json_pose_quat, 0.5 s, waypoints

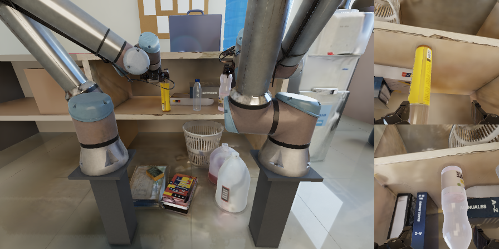R 450 -243 239, 84 -14 -53, 16 99 0, 88. L 448 203 219, 82 14 -56, -17 99 0, 88. Camera -461 3 333, 92 3 -38, 2 -100 -1
{"right": {"position": [0.450, -0.243, 0.239], "rotation": [0.483, 0.071, 0.872, -0.039], "gripper": 0.088}, "left": {"position": [0.448, 0.203, 0.219], "rotation": [0.468, -0.076, 0.880, 0.039], "gripper": 0.088}}

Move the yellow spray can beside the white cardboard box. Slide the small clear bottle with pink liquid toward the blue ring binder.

{"right": {"position": [0.470, -0.227, 0.215], "rotation": [0.537, 0.074, 0.839, -0.048]}, "left": {"position": [0.468, 0.186, 0.186], "rotation": [0.512, -0.076, 0.854, 0.043]}}
